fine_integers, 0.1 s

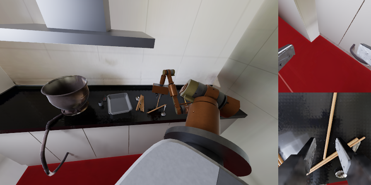R 449 -764 71, 0 0 -100, -84 -55 0, 26. L 668 448 -88, 76 -2 -65, 1 -100 3, 84. Base. Head -47 38. Camera 101 -41 681, 52 -61 -59, -72 -69 7
44875,-76436,7088,27649,-14897,-33,2644,66788,44762,-8809,28290,324,13026,8382,0,0,0,-8156,6597

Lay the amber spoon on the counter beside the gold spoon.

47525,-71790,7098,27653,-14902,-30,2611,66788,44762,-8811,28294,330,13016,8382,-1,0,-6,-8151,6599
